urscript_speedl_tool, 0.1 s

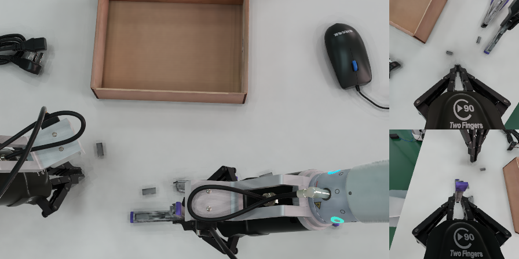R -28 806 76, -67 74 0, 0 0 100, 16. L -190 823 139, 35 92 18, 46 0 -89, 8. Camera 847, -1 97 25, 100 1 0

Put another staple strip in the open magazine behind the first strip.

speedl(in_tool([0.000, 0.000, 0.000, 0.00, 0.00, 0.00]), a=5) # right
rq_move(255) # right
speedl(in_tool([0.129, 0.180, 0.036, -0.53, 0.49, 0.68]), a=5) # left
rq_move(249) # left
